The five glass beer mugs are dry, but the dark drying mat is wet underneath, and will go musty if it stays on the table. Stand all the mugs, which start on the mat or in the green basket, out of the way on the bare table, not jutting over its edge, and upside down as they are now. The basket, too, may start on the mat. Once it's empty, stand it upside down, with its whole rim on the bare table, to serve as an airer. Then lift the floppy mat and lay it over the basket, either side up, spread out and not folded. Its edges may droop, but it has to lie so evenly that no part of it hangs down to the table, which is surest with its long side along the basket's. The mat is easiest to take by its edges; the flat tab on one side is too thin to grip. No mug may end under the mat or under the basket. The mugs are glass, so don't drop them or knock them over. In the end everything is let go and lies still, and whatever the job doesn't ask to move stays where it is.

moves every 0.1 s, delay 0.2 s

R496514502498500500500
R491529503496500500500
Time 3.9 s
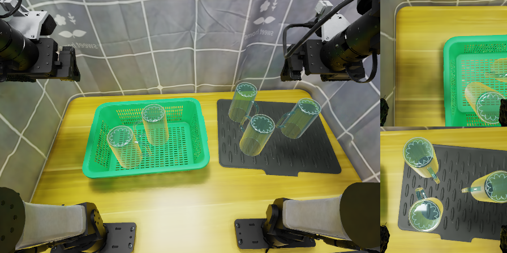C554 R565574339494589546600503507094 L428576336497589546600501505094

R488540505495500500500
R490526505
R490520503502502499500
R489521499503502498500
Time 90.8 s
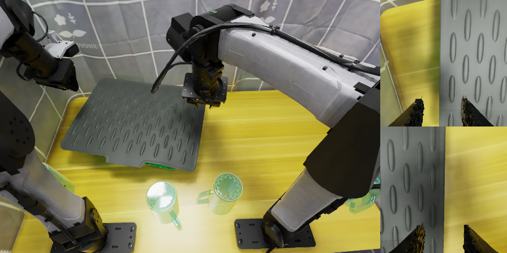C554 R511602342503596529599500488035 L416603357506596529599499483035

hold
hold
hold
hold
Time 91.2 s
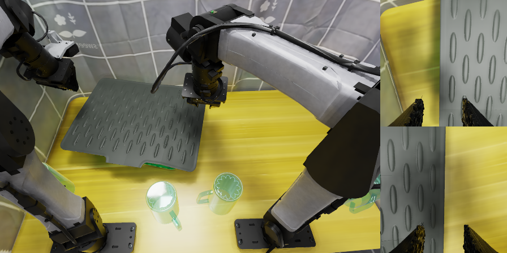C554 R511602342503596529599500488035 L416603357506596529599499483035

hold
hold
hold
hold
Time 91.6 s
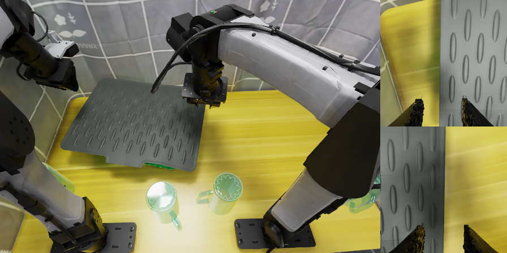C554 R511602342503596529599500488035 L416603357506596529599499483035

done
